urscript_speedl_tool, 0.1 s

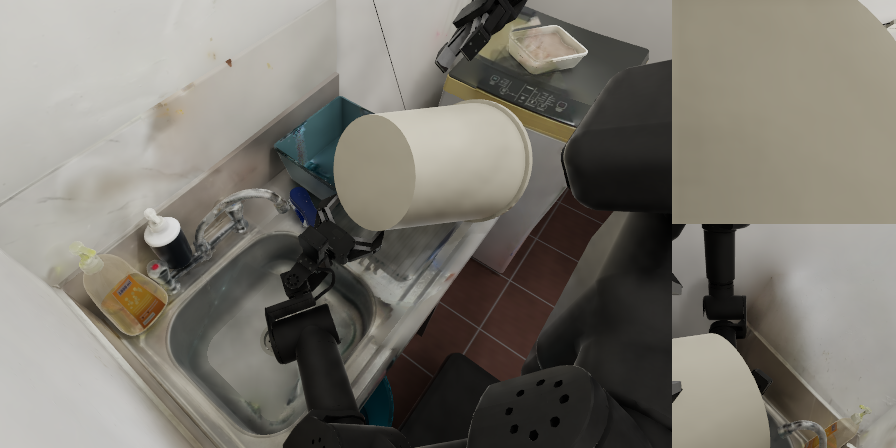R 201 392 630, -55 27 -79, -44 72 55, 54. L 57 645 505, 64 -22 74, 77 12 -63, 107. Camera 933, 0 81 58, 100 1 0

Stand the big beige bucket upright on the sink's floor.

speedl(in_tool([-0.215, 0.154, -0.333, 0.47, 1.31, 1.29]), a=5) # right
rq_move(125) # right
speedl(in_tool([0.000, 0.000, 0.000, 0.00, 0.00, 0.00]), a=5) # left
rq_move(0) # left
